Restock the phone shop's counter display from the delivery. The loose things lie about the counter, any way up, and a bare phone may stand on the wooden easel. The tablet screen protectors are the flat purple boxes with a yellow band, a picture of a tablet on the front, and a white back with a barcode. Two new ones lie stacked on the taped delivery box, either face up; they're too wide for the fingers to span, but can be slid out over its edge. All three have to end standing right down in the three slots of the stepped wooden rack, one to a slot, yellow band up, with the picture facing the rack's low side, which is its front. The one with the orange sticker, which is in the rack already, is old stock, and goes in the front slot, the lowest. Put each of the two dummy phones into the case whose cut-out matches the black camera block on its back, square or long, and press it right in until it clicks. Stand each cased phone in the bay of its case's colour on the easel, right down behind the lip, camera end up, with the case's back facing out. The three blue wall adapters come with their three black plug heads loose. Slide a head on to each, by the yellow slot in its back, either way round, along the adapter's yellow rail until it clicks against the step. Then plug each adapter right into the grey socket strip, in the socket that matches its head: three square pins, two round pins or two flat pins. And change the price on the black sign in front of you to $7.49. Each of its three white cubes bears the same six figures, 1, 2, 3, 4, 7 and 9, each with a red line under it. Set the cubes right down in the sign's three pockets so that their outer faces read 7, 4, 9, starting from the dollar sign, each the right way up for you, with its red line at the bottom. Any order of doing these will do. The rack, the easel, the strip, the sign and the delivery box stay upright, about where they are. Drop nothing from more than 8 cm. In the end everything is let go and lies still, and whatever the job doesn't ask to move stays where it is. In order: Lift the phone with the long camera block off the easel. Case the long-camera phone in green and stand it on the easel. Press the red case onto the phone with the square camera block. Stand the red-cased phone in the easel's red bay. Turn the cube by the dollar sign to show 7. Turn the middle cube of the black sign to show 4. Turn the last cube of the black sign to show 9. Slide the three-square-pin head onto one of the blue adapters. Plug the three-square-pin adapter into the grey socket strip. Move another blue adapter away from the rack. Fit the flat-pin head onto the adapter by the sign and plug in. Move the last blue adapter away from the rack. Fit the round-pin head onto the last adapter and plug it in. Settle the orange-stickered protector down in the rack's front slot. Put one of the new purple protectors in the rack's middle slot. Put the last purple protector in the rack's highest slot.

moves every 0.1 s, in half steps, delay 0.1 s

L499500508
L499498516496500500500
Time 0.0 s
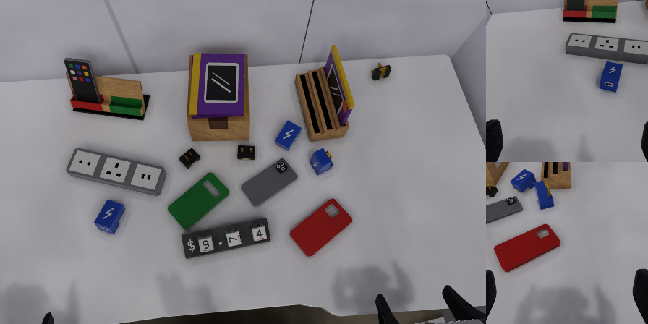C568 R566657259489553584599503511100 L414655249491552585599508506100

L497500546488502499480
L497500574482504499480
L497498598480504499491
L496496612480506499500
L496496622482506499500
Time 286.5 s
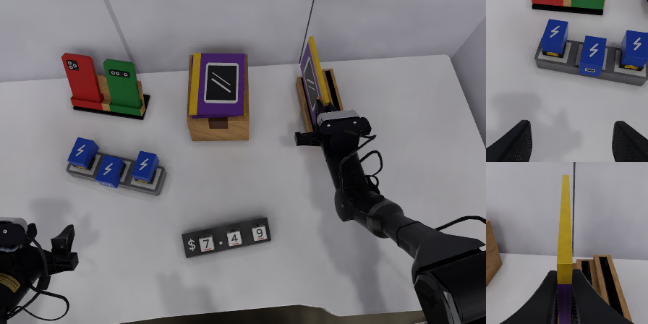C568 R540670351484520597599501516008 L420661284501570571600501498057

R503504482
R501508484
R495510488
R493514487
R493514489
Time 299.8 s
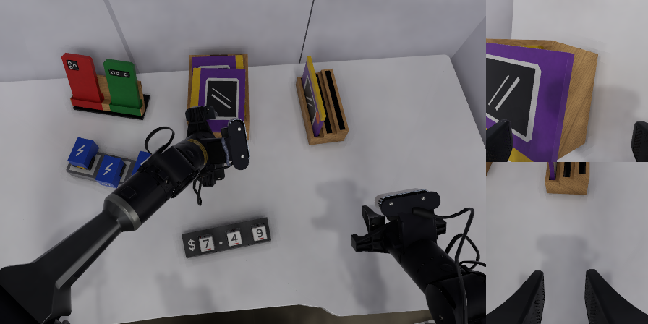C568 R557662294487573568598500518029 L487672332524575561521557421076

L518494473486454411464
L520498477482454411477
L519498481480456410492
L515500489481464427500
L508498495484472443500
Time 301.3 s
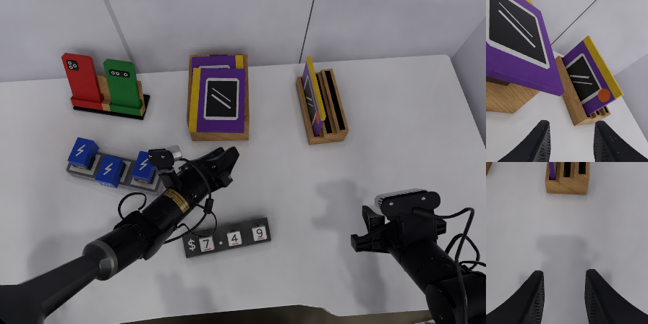C568 R557662294487573568598500518029 L493668323558525578563426477030

L485526513472476410500
L485528513476478410500
L495528522481484427500
L502524528486488443500
L506520526492494469500
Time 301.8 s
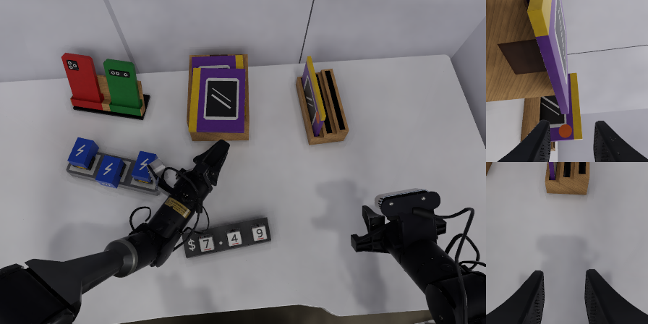C568 R557662294487573568598500518029 L491671327552504585510401499030

L509514521497496486500
L507512511
L504514504
L504514500
L504514500
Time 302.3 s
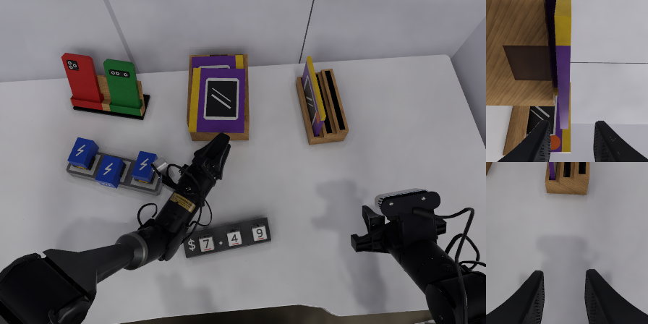C568 R557662294487573568598500518029 L491672331549500587499400501030

L504514500
L504514500
L504512498
L502506498
hold
hold
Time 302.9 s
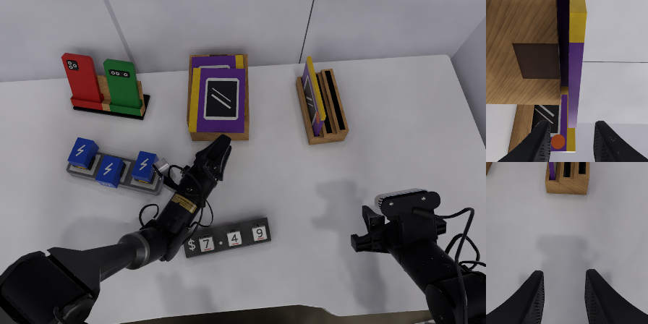C568 R557662294487573568598500518029 L492673331550501587500400502030

hold
L509500517
L516500529
L514500527500502502500
L510504525
L508504525
L510504523
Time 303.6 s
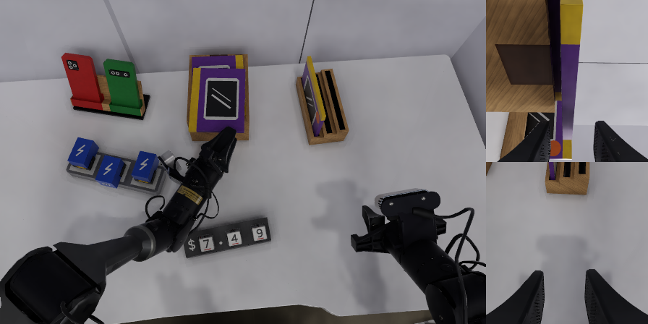C568 R557662294487573568598500518029 L495672335550500587499400500030

L509504521
L505506514
L505506514
L505506516
L505504518
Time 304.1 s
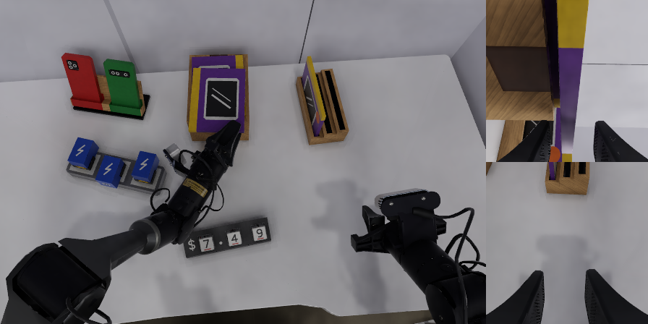C568 R557662294487573568598500518029 L497672338550500587499400501030

L503504514
L499506508
L498506506
L498506504
L498504504
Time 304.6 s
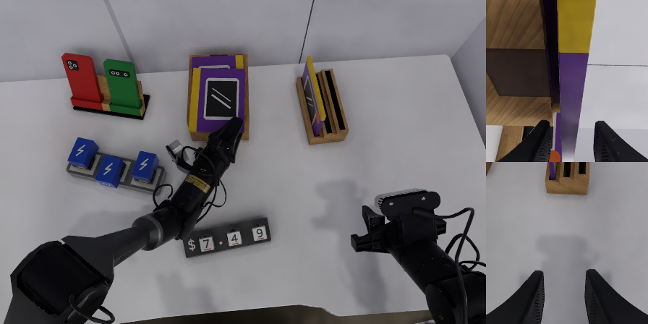C568 R557662294487573568598500518029 L498672340550500587499400501030

L498504504500502504470
L498504502500502504470
L498502502500500502485
L498500500500500500493
L498498500500500500493
